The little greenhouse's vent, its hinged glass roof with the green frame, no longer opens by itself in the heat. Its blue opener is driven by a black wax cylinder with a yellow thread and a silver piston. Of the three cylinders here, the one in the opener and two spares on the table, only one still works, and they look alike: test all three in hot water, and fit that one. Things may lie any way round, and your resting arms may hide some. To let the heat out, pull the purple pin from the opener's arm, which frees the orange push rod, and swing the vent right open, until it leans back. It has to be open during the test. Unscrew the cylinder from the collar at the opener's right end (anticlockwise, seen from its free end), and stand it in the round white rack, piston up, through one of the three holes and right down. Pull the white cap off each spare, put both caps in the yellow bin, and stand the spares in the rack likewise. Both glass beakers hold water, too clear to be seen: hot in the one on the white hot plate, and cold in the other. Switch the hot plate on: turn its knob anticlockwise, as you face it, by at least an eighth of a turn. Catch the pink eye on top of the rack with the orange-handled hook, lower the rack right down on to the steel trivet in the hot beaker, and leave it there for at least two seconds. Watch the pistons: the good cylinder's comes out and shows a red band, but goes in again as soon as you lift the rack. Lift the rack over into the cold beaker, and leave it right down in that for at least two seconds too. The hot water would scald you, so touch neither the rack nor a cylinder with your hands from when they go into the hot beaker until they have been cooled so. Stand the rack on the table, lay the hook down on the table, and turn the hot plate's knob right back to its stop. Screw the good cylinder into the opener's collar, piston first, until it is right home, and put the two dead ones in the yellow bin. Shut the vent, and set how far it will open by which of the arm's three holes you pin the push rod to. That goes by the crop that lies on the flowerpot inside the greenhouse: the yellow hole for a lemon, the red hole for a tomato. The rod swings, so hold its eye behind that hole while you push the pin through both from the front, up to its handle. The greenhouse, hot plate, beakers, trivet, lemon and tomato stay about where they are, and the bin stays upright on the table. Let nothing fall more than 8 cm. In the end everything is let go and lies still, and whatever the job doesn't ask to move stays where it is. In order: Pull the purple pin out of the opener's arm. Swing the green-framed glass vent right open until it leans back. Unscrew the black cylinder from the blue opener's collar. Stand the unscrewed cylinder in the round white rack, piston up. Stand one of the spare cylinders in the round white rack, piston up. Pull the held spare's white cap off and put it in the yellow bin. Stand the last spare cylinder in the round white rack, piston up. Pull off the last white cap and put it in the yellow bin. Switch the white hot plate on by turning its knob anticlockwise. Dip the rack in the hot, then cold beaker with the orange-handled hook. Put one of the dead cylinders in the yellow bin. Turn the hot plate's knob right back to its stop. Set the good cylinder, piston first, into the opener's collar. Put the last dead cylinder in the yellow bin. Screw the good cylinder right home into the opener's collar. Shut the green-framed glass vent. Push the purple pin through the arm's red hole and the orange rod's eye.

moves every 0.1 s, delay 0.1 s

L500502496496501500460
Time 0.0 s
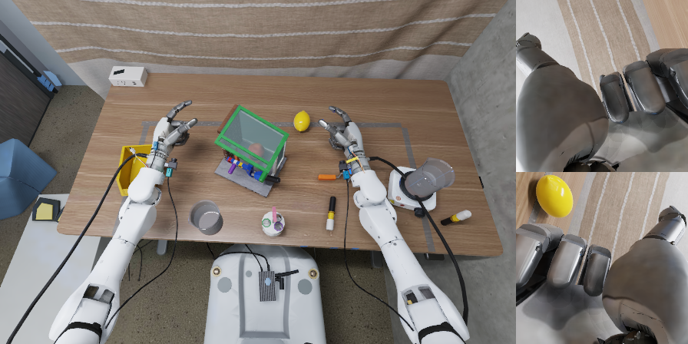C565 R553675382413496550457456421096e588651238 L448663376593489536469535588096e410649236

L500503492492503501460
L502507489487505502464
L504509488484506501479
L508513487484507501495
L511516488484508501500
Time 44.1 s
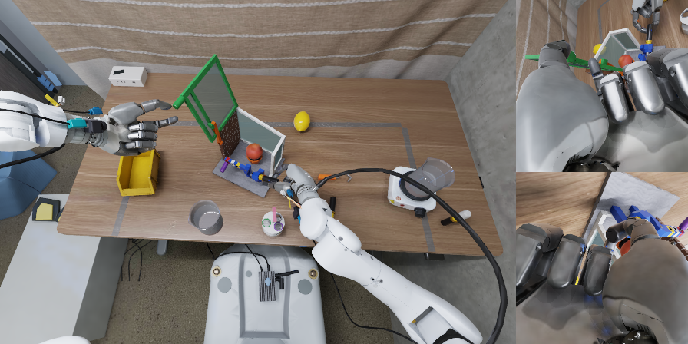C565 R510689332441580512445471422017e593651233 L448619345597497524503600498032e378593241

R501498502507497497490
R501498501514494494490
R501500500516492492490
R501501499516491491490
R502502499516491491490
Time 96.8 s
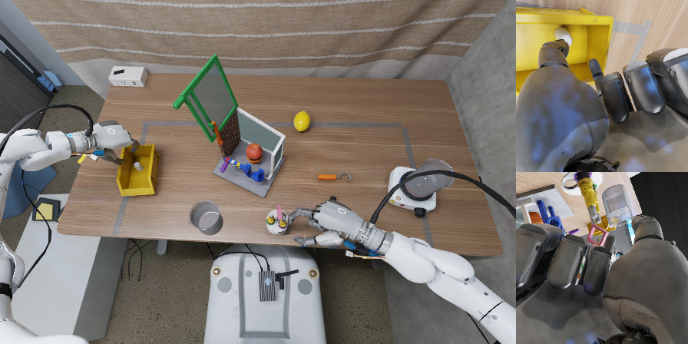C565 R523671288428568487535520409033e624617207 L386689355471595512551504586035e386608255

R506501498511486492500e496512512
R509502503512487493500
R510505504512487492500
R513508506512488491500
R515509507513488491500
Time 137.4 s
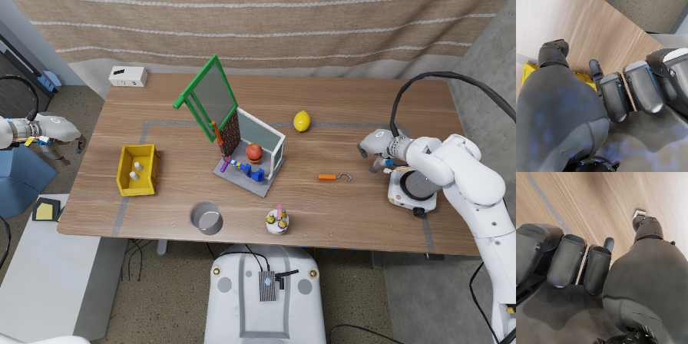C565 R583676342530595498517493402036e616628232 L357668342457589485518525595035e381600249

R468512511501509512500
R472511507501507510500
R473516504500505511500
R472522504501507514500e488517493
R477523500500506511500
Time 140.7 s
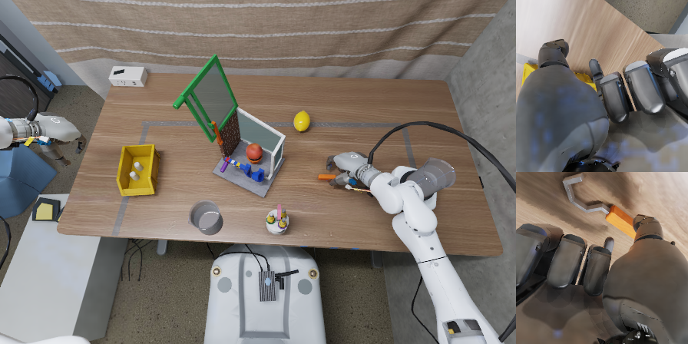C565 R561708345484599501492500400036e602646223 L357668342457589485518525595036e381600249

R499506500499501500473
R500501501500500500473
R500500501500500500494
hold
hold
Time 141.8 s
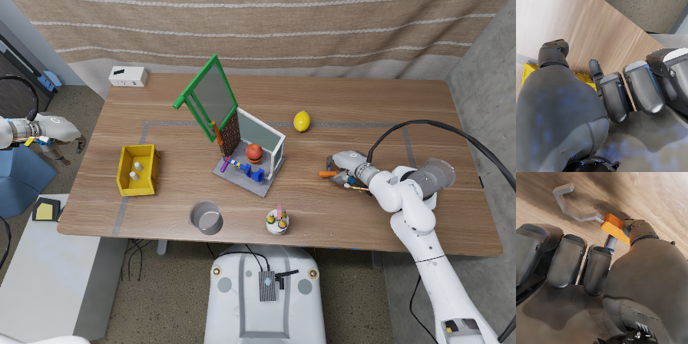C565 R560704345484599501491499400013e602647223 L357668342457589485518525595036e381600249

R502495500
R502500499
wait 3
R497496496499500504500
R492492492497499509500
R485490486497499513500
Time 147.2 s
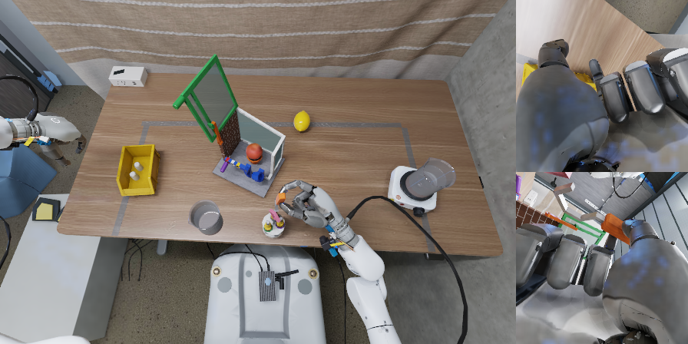C565 R514649302402483494506498400013e575657191 L357668342457589485518525595036e381600249

R501482499
R501489500
R501496500
hold
hold
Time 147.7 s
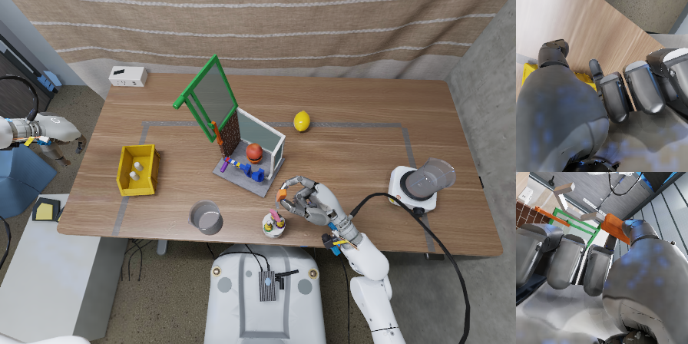C565 R514643302402483494507499400013e577655188 L357668342457589485518525595036e381600249

R502499501496502498500
R502498502493504495500
R502498501491506491500
R503498501489507489500
R503498501488508488500
R502499503488509488500
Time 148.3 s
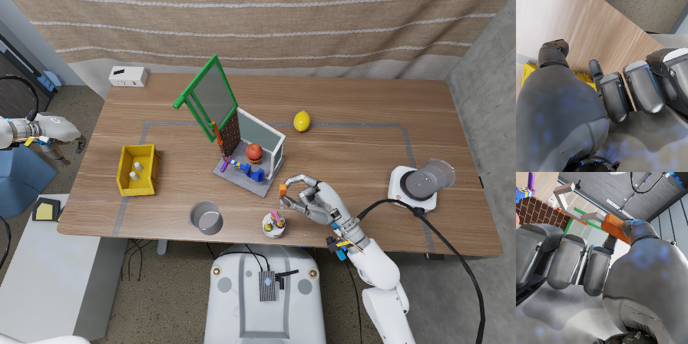C565 R515643305400496506495482402013e580651180 L357668342457589485518525595036e381600249

R501501504489510488500
R500502505490510487500
R499504506492511487500
R497505508493512488500
R495510506498513491500
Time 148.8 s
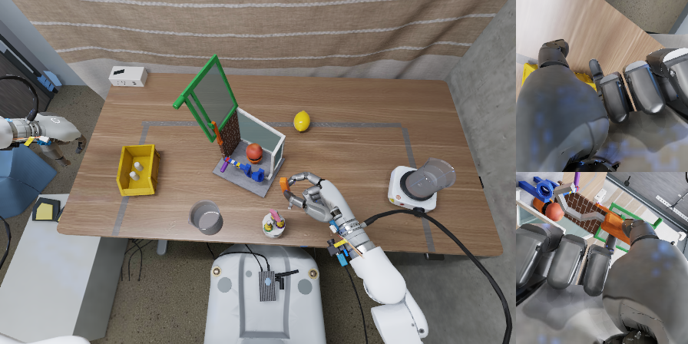C565 R517647309406523525469469410013e582646172 L357668342457589485518525595036e381600249

R494512505503514493500
R493516498507513500500
R494517493511511506500
R496519489512509509500
R497518489511507509500
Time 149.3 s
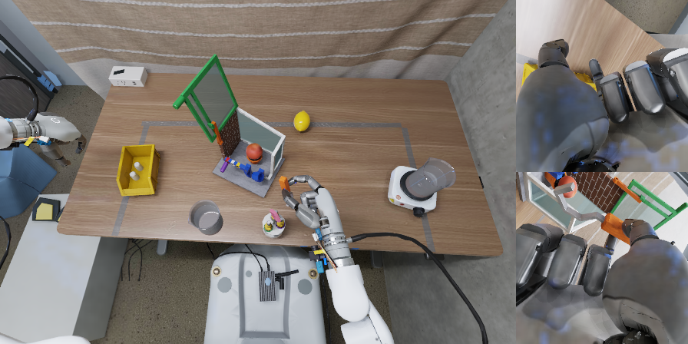C565 R517651311416520550447482417013e576645168 L357668342457589485518525595036e381600249

R497513493507504506500
R498510495506503505500
R499504496509504507500
R499507495509504508500
R498507495508503508500e494511514
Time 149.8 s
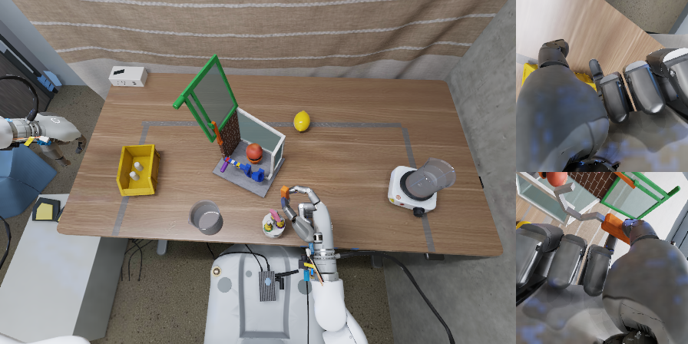C565 R517655307419501559441488420013e571647168 L357668342457589485518525595036e381600249

R498506495508502507500
R497504498505501504500
R497503501
R498499501
R498498500
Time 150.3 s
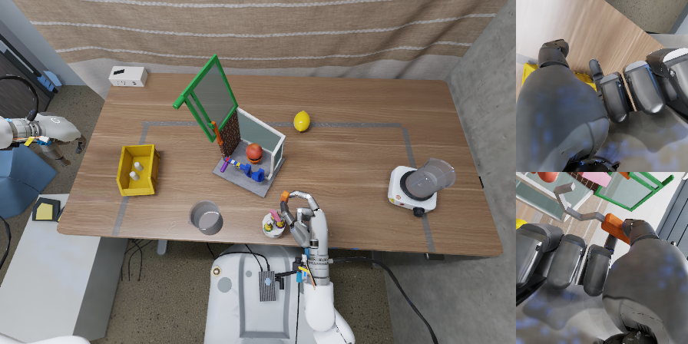C565 R517658305421490561440490421013e569650172 L357668342457589485518525595036e381600249

R498498500
hold
hold
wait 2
R499497497500501500500
R499495494500503501500
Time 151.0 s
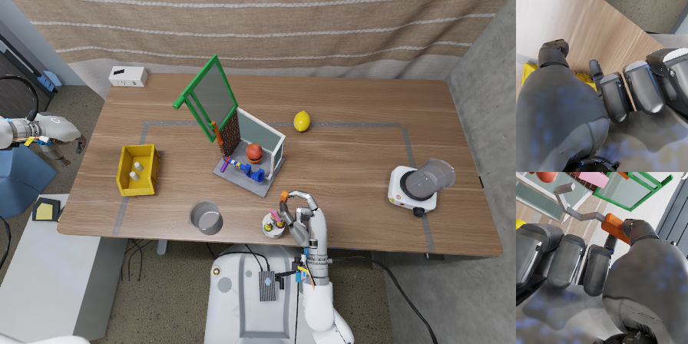C565 R516657305422490561440491421013e569650172 L357668342457589485518525595036e381600249

R494498489
R489501486
R490499487
R492496490
R494494492
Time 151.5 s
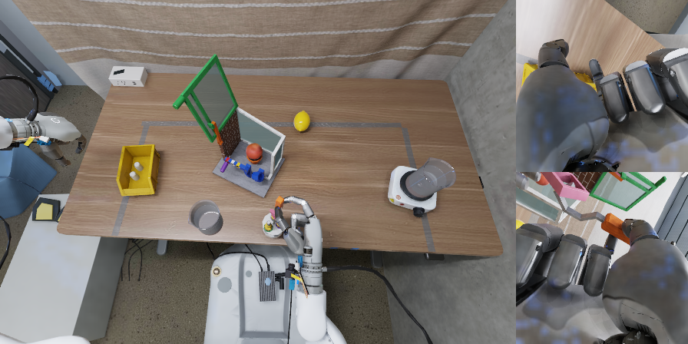C565 R513655300423489563438490422013e566648169 L357668342457589485518525595036e381600249

R495494493
R498494496
R500493498
R500487499
R500481499
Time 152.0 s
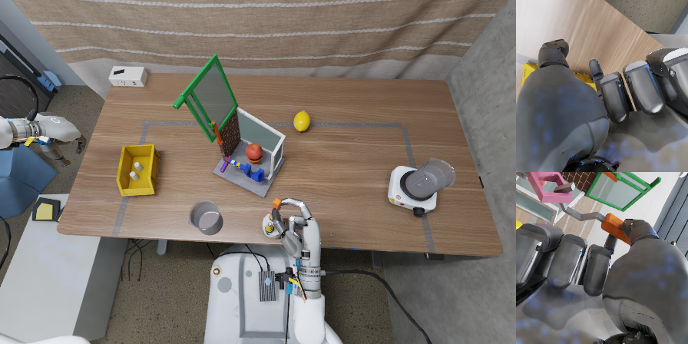C565 R511652299423489563438490422013e565646166 L357668342457589485518525595036e381600249

R500478499
R500478499
R500486499
R500494499
hold
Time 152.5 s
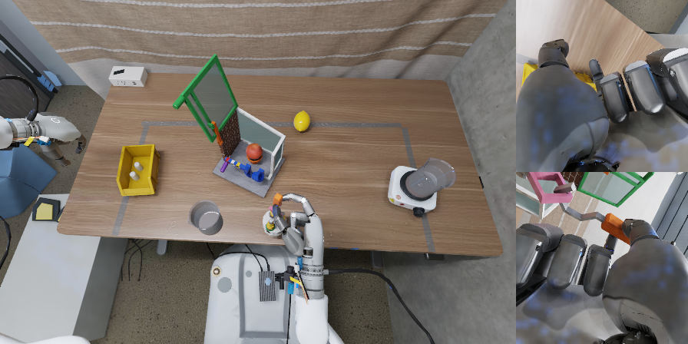C565 R511644299423489563438490422013e565644163 L357668342457589485518525595036e381600249

hold
R503498501
R507496503
R511495505
R513494505
R519492507500501500500
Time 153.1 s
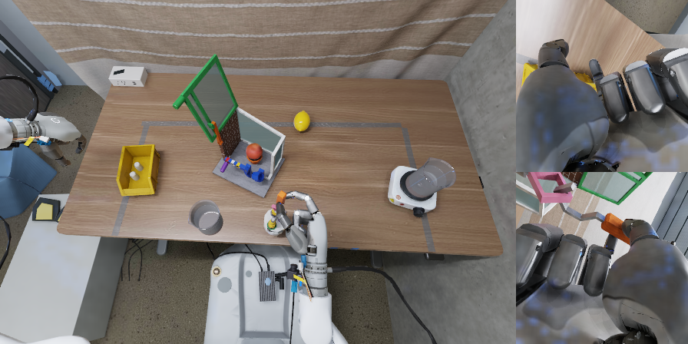C565 R514643300423489563438489422013e566644163 L357668342457589485518525595036e381600249

R525490509
R530487511501502499500
R532486512
R526488510
R526487510
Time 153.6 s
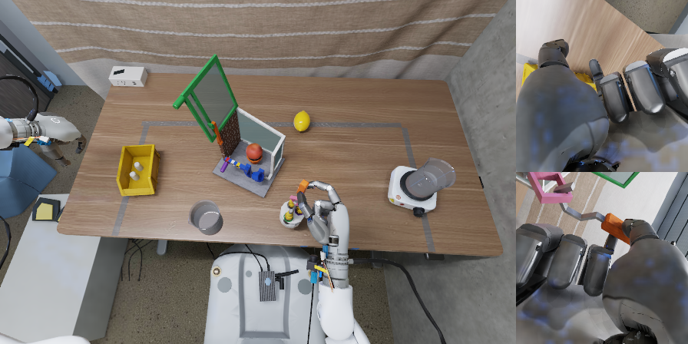C565 R527638305425489565436488424013e571643163 L357668342457589485518525595036e381600249

R530486511501501499500
R531484512
R531484512501502499500
R532482512
R531482512501502499500
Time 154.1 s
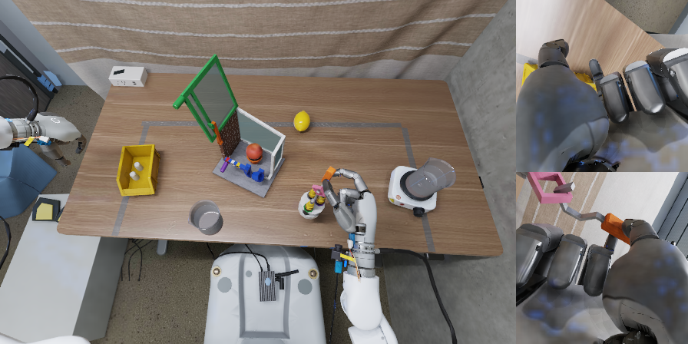C565 R541633311426489566435488425013e576643165 L357668342457589485518525595036e381600249

R531482512
R531481512
R531480511502502498500
R531480511502502498500
R531480512
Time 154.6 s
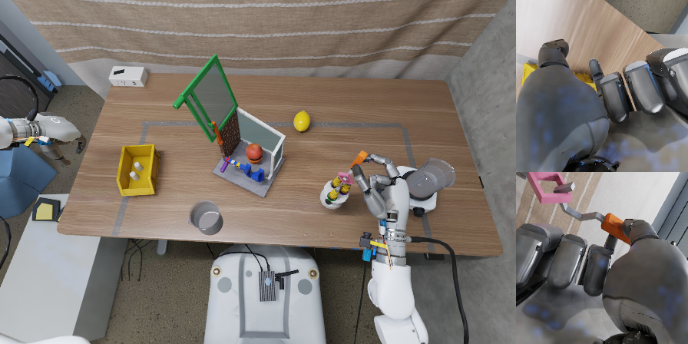C565 R557626316428489568433488427013e582643167 L357668342457589485518525595036e381600249

R531480511501502498500
R531479511501502498500
R531478510501502499500
R530478510502502498500
R530478510502502498500
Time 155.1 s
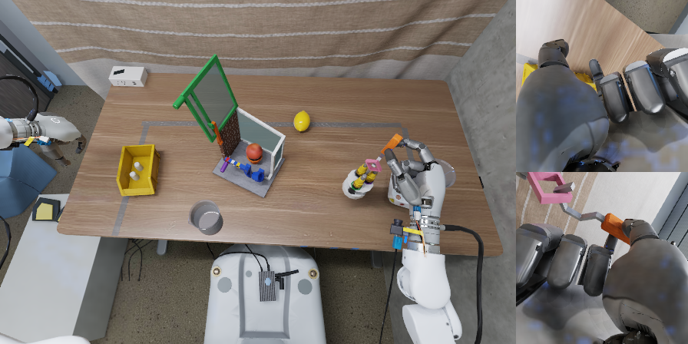C565 R572618322430489571430488429013e587643171 L357668342457589485518525595036e381600249

R531479511
R531479510501502499500
R531478509501503499500
R532478509501503498500
R531478509501502498500
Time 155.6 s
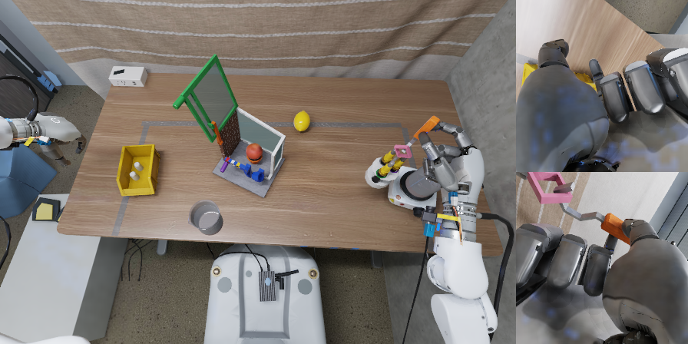C565 R587609326432489573428488431013e592643176 L357668342457589485518525595036e381600249

R531477508501503499500
R532477508501503499500
R531477507501503498500
R532477507501504498500
R533477506501504499500
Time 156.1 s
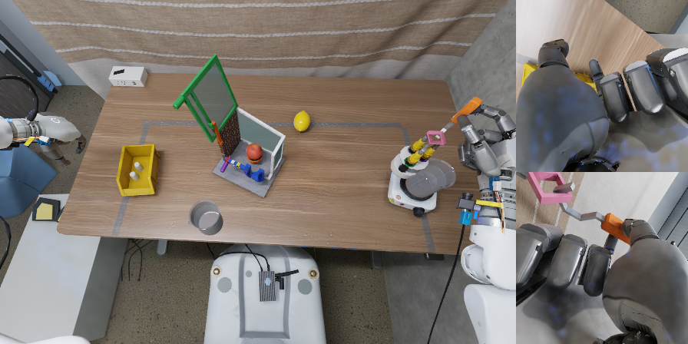C565 R602601330436489576425488435013e598642181 L357668342457589485518525595036e381600249

R532478505502503499500
R534480503502504499500
R536482503501506499500
R534484502501506499500
R531495498501506499500
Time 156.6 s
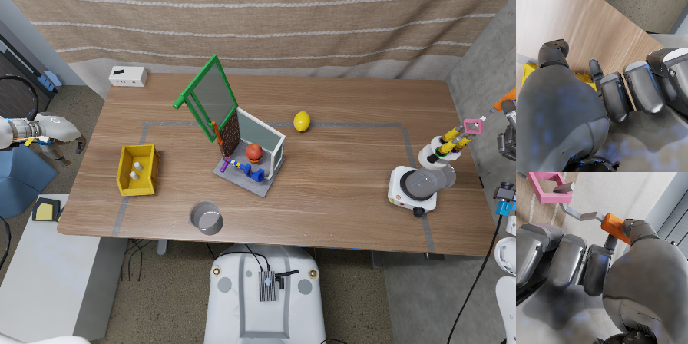C565 R618593332442489580420489441013e602641185 L357668342457589485518525595036e381600249

R527505496501506499500
R523510495500505500500
R513506497500503500500
R507507497500502500500
R505508497501502500500
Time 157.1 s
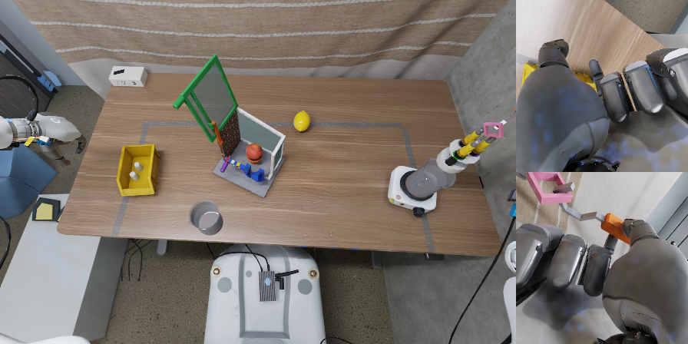C565 R628596331448489585416490447013e601641185 L357668342457589485518525595036e381600249

R506511497
R505509498500502500500
R503507498
R502506498
R503506498
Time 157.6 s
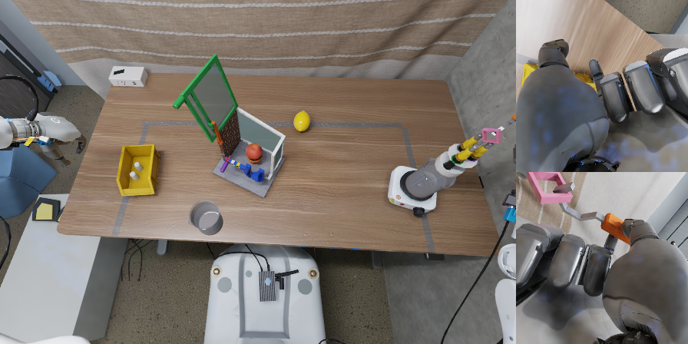C565 R630601330450489586415490449013e599642184 L357668342457589485518525595036e381600249

R503506498500501500500
R502505499
R501502499
hold
R501498499
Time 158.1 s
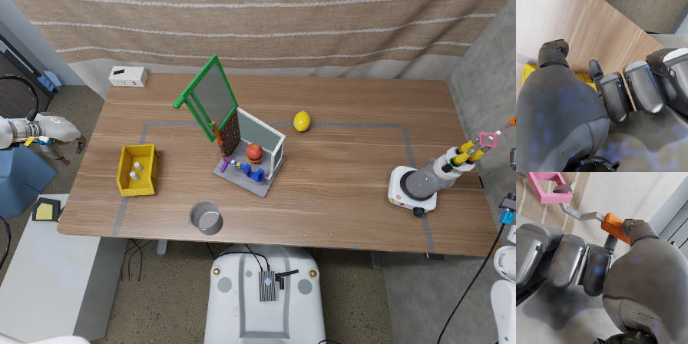C565 R631603330451489586414489450013e598643184 L357668342457589485518525595036e381600249

R501498499
R500498499
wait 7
R500505502
R499510504
R498515504
R498515503
R499516502
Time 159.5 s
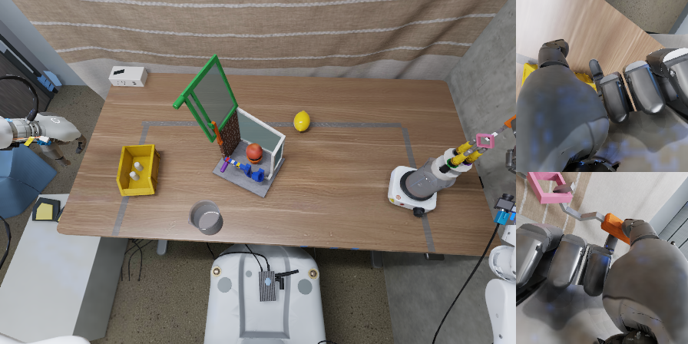C565 R630606330451489587414490450013e598644184 L357668342457589485518525595036e381600249

R499516502
R499518501
R499519501
R499524500
R499528500
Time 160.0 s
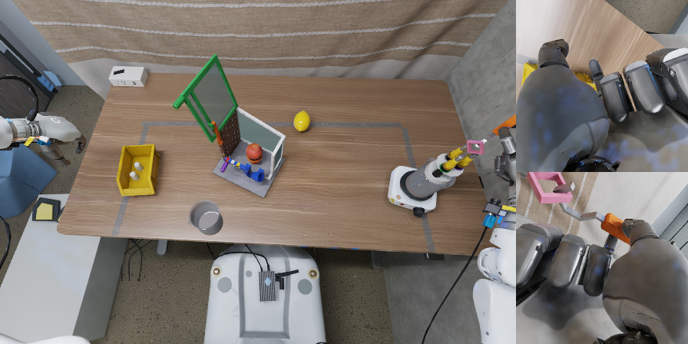C565 R630614330451489587414490450013e595645184 L357668342457589485518525595036e381600249

R499531500
R499532500
R499520500
R499517501
R498516501
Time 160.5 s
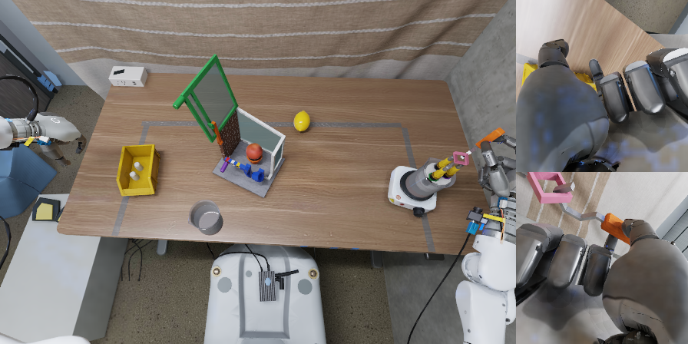C565 R630626329451489587414490450013e592648185 L357668342457589485518525595036e381600249

R499514501
R499511501
R499510501
R499509501
R499509502
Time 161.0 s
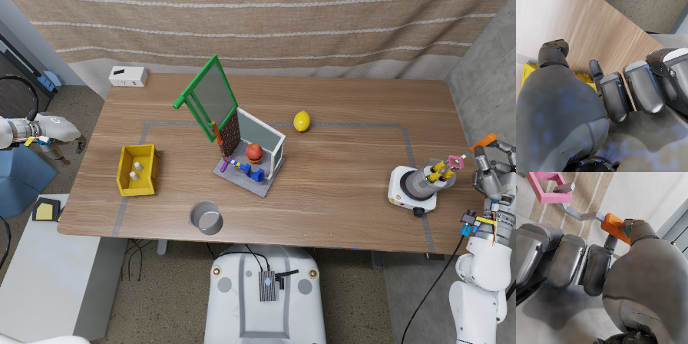C565 R630631329451489587414490450013e590649186 L357668342457589485518525595036e381600249

R498509502
R498511501
R498511501
R498510501
R499512502
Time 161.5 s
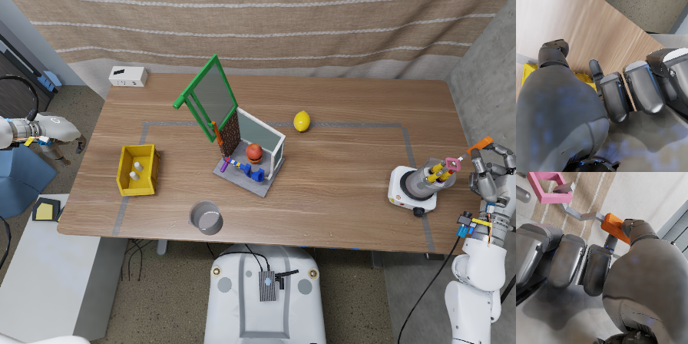C565 R630634329451489586414491450013e590650187 L357668342457589485518525595036e381600249

R499511502
R499508502
R498505501
R498505501
R498505501
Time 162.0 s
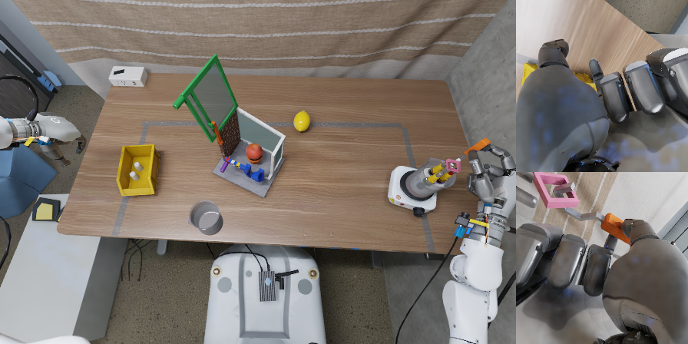C565 R630636329451489586414490450013e589650187 L357668342457589485518525595036e381600249

R499504501
R500503501
hold
hold
hold
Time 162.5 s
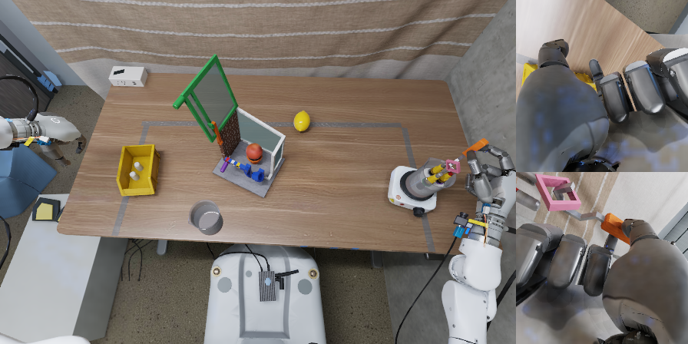C565 R630636330451489586414490450013e589650187 L357668342457589485518525595036e381600249

hold
hold
hold
hold
hold
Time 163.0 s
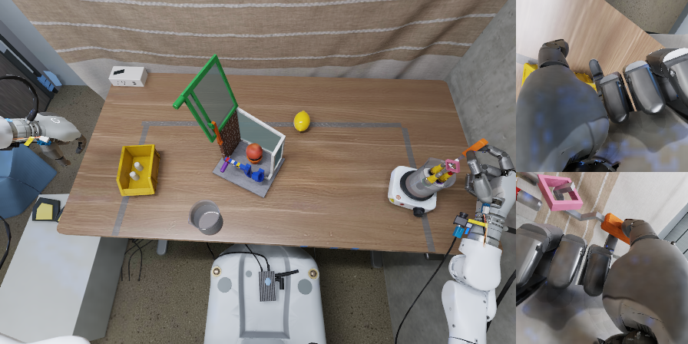C565 R630637330451489586414490450013e589650187 L357668342457589485518525595036e381600249

hold
hold
hold
hold
hold
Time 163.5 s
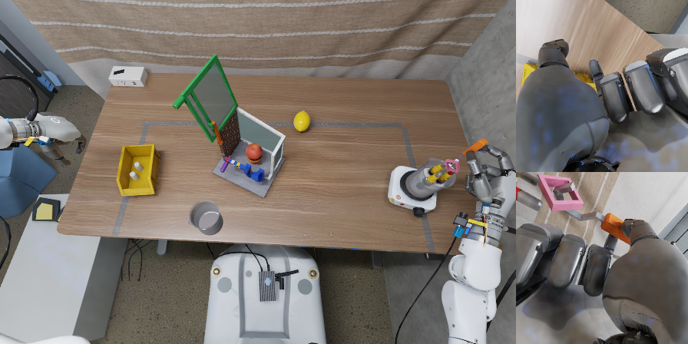C565 R630637330451489586414490450012e589650187 L357668342457589485518525595036e381600249

hold
hold
hold
hold
hold
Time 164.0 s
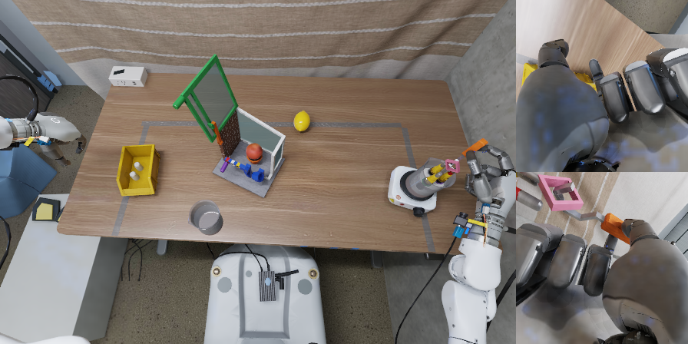C565 R630637330451489586414490450012e589650187 L357668342457589485518525595036e381600249

hold
hold
hold
hold
R500496500
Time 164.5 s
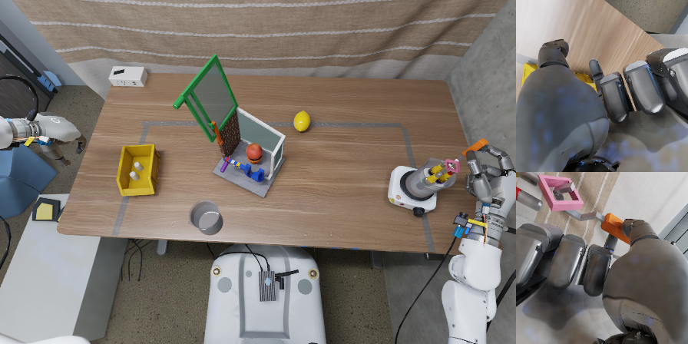C565 R630637330451489586414490450012e589650187 L357668342457589485518525595036e381600249

R500493500
R500484499
R501476499
R501469499
R501466498
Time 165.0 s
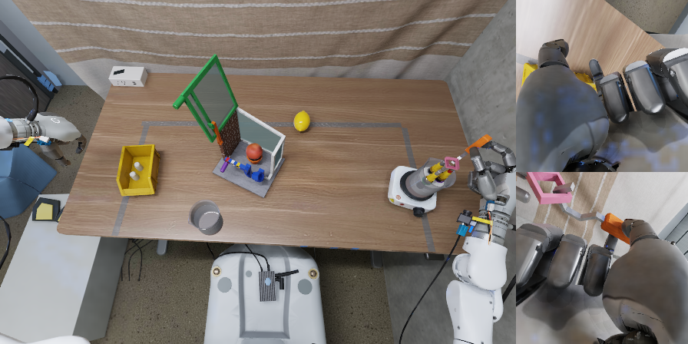C565 R630632330451490587414488450012e590649186 L357668342457589485518525595036e381600249

R501463498
R500462498
R500462498
R500462498
R500462498
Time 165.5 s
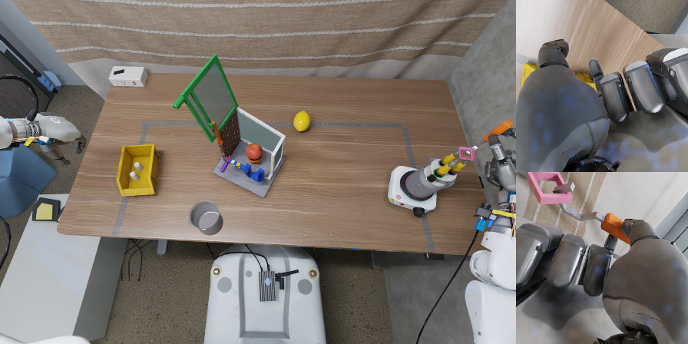C565 R630618330451490587414488450012e594646184 L357668342457589485518525595036e381600249

R499461498
R498462498
R496464498502499499500
R482474498502494499500
R469484497502489499500
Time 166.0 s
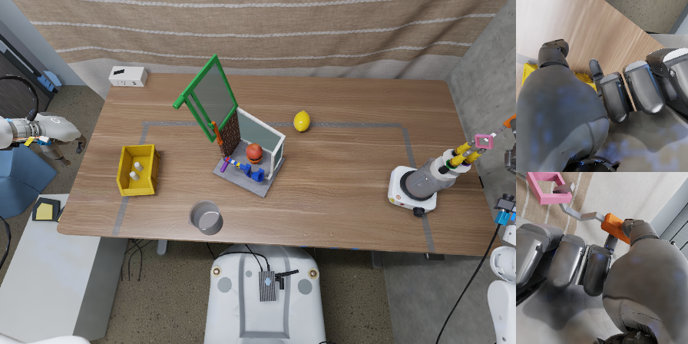C565 R629604330449490586415488448012e598643183 L357668342457589485518525595036e381600249

R476491497502492499500
R476492497502493499500
R467493497501491499500
R464493496501490499500
R464493495501491499500
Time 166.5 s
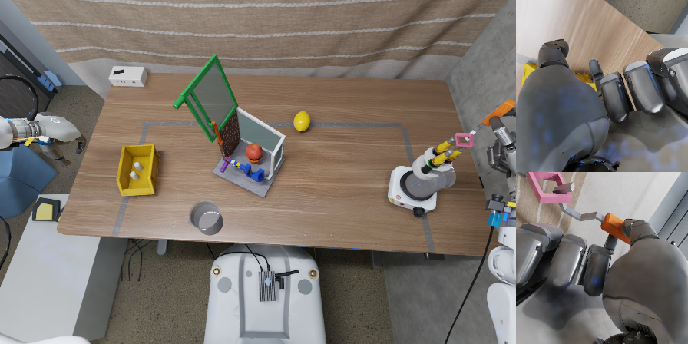C565 R615602329437489577424488436012e599641182 L357668342457589485518525595036e381600249

R463494495502491500500
R462494495502490500500
R462495495501491500500
R462495494501492500500
R462496494501491500500
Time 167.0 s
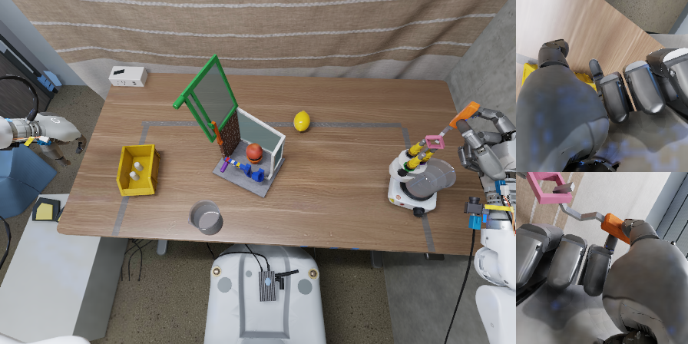C565 R598602328426489566435489425012e599640180 L357668342457589485518525595036e381600249

R462496494501491500500
R462496494502492500500
R462496494502492500500
R462497494501492500500
R461496493501492499500
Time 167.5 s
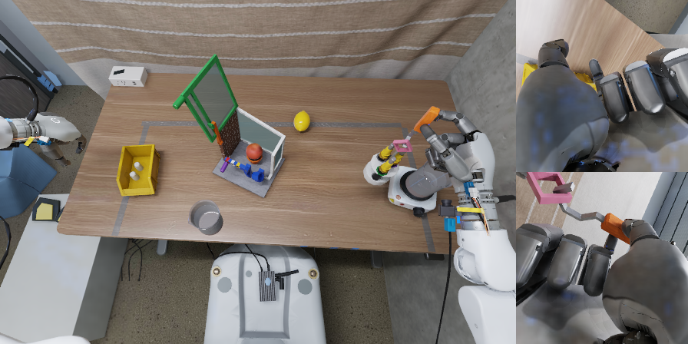C565 R580603326418489555446488417012e599640179 L357668342457589485518525595036e381600249

R462496493502492500500
R462497493502492500500
R462497493501492500500
R463496492501492500500
R462497493502493500500
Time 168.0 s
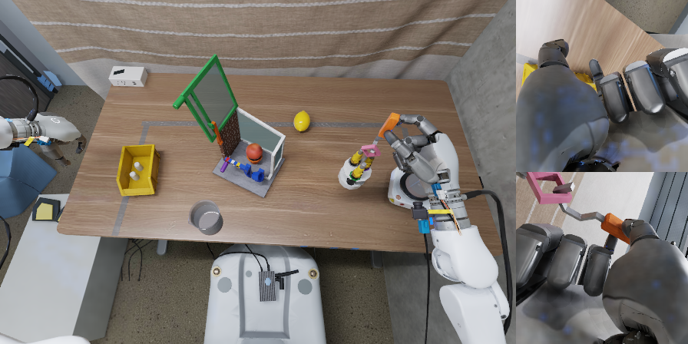C565 R562604323411489544457489411012e600640180 L357668342457589485518525595036e381600249

R462497493502493500500
R463495492502492501500
R463496492501492501500
R462497492501492501500
R463497493502493500500
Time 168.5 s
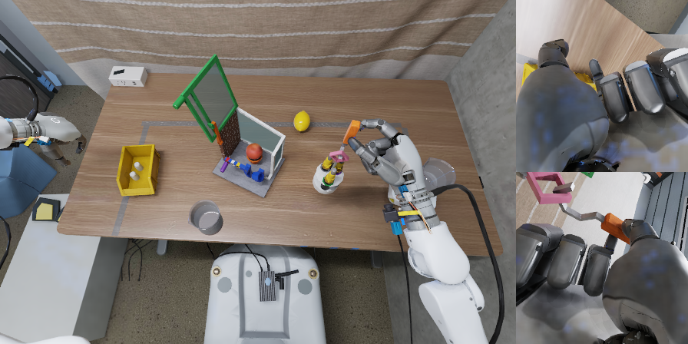C565 R544606320406489533468488406012e600641184 L357668342457589485518525595036e381600249

R464497493502493500500
R463497492501492501500
R464497492501493501500
R464497492502493501500
R463497492502492501500
